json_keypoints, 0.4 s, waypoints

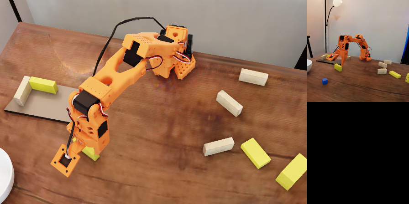R 250 -114 47, 4 -3 -100, 43 90 -1, 66. Camera 529 74 700, -52 -11 -84, -21 98 0
{"arm": {"points": [244.8, -109.8, 167.2, 231.2, -152.4, 47.9, 268.3, -75.1, 46.9]}}

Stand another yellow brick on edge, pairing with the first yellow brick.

{"arm": {"points": [245.3, -113.9, 146.5, 228.9, -155.9, 27.2, 266.0, -77.8, 26.0]}}
